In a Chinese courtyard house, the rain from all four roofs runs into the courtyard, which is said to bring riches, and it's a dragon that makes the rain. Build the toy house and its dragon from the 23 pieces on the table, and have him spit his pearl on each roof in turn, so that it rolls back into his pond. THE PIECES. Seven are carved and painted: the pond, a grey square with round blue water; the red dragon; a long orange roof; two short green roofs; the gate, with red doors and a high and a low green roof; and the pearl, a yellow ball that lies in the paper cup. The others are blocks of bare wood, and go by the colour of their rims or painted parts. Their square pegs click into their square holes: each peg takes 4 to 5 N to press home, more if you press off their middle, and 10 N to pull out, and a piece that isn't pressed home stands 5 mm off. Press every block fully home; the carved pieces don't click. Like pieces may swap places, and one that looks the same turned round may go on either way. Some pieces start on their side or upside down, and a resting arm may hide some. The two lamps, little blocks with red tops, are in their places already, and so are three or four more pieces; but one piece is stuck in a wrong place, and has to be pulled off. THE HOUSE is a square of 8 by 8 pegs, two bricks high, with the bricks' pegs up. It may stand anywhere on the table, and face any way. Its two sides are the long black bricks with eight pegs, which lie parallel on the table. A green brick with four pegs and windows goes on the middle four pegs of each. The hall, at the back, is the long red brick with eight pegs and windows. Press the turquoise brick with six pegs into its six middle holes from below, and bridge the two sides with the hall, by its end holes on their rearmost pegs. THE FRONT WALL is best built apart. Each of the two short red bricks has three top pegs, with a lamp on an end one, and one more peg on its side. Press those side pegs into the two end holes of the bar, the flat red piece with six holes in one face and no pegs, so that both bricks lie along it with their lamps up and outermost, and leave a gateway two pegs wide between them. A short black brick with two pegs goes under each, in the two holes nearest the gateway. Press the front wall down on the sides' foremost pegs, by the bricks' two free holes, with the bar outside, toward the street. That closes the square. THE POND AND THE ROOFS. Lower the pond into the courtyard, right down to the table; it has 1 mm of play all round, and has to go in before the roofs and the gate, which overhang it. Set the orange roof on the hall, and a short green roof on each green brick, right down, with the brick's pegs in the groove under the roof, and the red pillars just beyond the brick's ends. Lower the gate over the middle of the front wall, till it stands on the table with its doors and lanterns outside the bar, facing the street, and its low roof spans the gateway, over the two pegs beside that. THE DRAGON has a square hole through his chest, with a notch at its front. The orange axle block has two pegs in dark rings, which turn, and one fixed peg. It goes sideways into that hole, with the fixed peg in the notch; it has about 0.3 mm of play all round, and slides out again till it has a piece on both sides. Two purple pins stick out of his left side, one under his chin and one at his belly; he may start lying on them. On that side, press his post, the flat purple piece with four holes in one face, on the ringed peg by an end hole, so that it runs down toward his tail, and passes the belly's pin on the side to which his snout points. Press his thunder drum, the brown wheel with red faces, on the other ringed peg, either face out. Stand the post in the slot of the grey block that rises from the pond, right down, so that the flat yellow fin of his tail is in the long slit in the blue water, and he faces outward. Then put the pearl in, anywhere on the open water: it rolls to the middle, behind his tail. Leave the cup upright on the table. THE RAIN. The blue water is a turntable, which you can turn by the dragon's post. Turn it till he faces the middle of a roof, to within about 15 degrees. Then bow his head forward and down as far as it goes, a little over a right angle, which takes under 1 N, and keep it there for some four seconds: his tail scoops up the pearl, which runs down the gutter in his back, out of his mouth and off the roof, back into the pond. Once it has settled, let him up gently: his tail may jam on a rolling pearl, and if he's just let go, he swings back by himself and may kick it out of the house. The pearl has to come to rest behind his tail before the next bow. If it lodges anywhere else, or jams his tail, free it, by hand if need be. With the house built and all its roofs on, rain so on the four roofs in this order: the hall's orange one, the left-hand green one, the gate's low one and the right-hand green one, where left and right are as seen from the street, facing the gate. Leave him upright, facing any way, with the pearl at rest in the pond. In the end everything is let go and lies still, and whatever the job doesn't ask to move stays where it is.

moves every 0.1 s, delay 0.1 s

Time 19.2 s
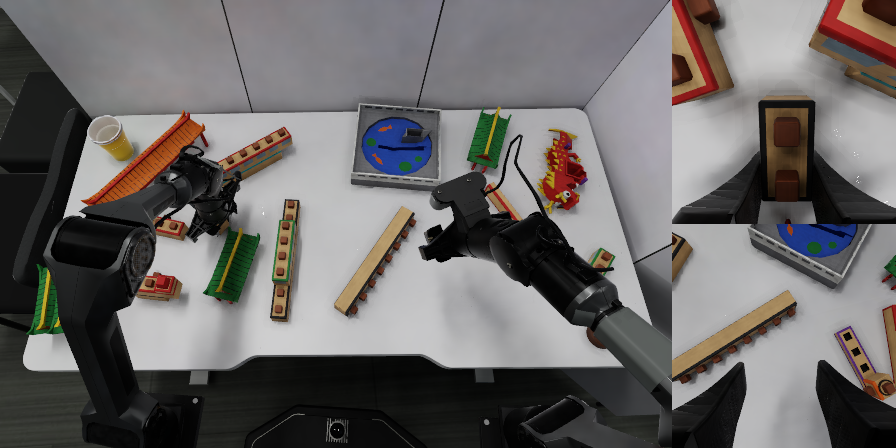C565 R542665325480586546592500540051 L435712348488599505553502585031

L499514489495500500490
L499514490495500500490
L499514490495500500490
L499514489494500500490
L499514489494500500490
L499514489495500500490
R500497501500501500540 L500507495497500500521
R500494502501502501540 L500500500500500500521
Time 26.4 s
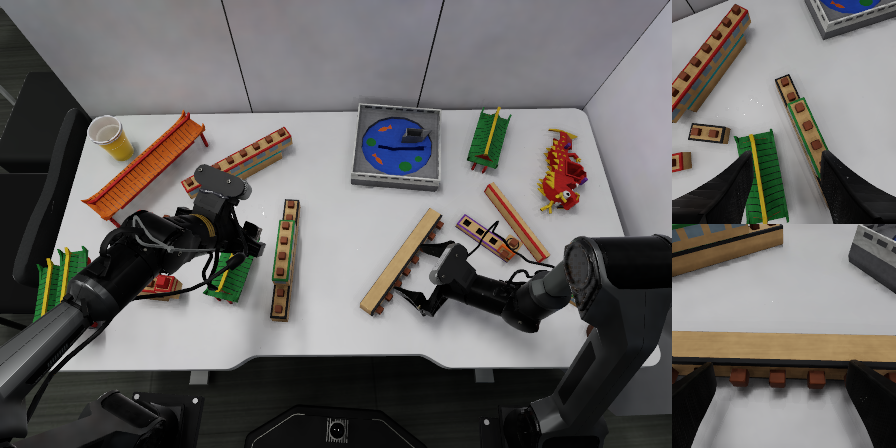C565 R538703321429553547557503582097 L459665326522585548590501457050

R535495502503504501500
R521497505504502501500
R509496506505501501500
R505495506505502501500
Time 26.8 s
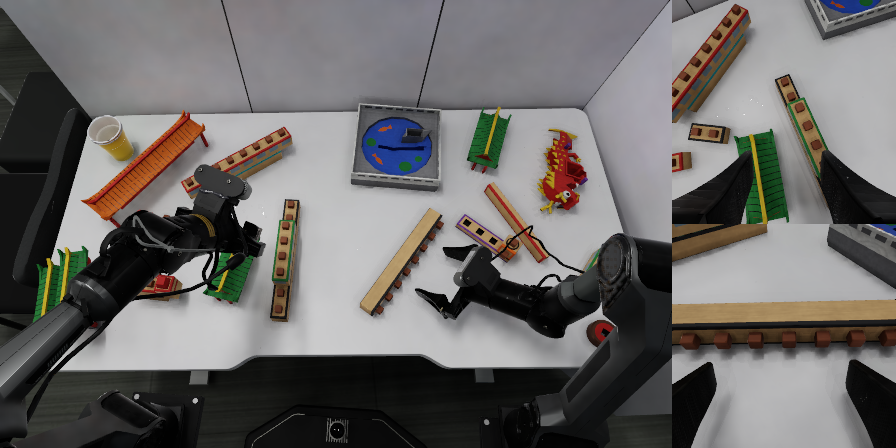C565 R544705319430554547558504582097 L459665326522585548590501457050

R504492508505502501500
R503491508505502502500
R503491509505503502500
R503491508505503502500
R503491508505502502500
R503491509505502502500
R503491509505503502500
R502492508504503502500
R502492508504502502500
R503491509505503502500
R503491509505503502500
R502492508504502502500
R503491509505502502500
R503491508504503502500
R502492508504503502500
R502492508504503502500
R503491509505503502500
R503491509505503502500
R503491509505503502500
R502491509505502502500
R502492509504502502500
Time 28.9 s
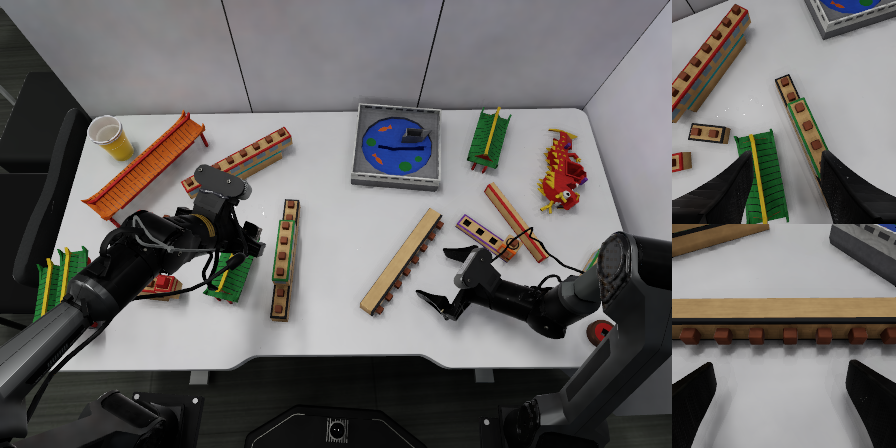C565 R545705319430553547557503582097 L459665326522585548590501457050

R503492509504503502500
R502492508504503502500
R497496511504503502500
R493500516504503502500
R488503520505503502500
R486504525506503501500
R487502525506503501500
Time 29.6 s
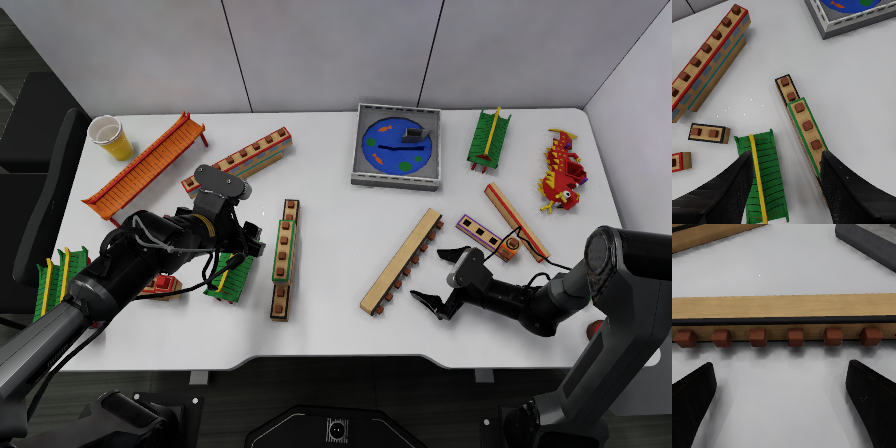C565 R541709321430554546557504582097 L459665326522585548590501457050

R489500524506503502500
R494496520506503502500
R498493516506503502500
R501493513505503501500
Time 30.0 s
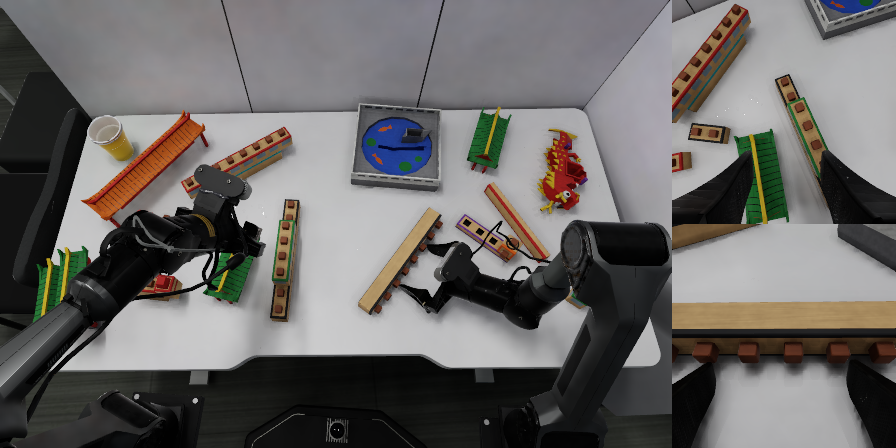C565 R538711324430554547557503582097 L459665326522585548590501457050

R502493512505503501500
R502493511505503501500
R502492511505503502500
R502492511504503502500
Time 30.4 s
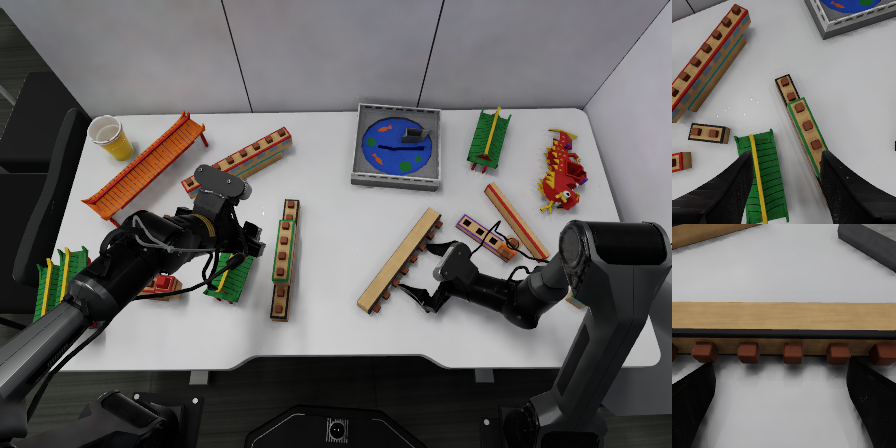C565 R537711324430554547557503582097 L459665326522585548590501457050

R503492511504503502500
R503493511504503501500
R503493511505503501500
R503492511505503501500
R503492511504503502500
R503492511504503502500
R503492511504503502500
R503493511505503501500
R503492511505503501500
R503492511504503501500
R503493511504503502500
R503493511504503502500
R503492511505503501500
R503492511504503501500
R503493511504503501500
R503493511504503502500
R503493511505503501500
R503492511504503501500
R508488508504503501500
R514484504504503502500
R519480498505503501500
R523477494504503501500
R518479495504503501500
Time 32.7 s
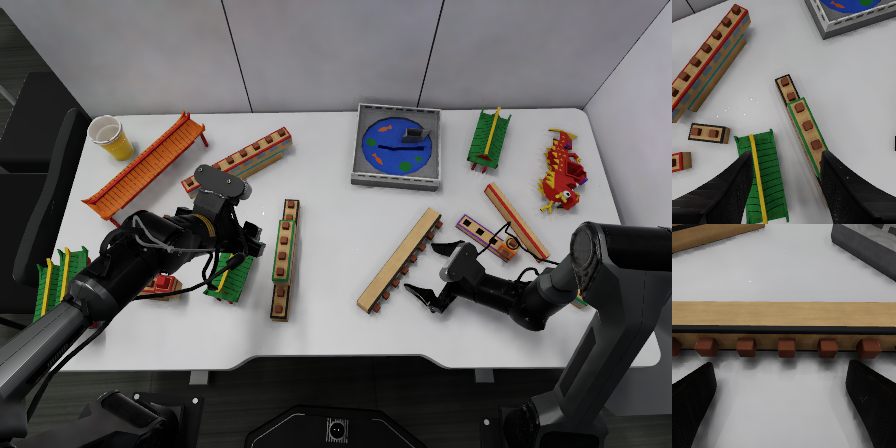C565 R541707323430553549558502581097 L459665326522585548590501457050

R513483497504504501500
R508488501504504501500
R505490504504503501500
R504490508505503501500
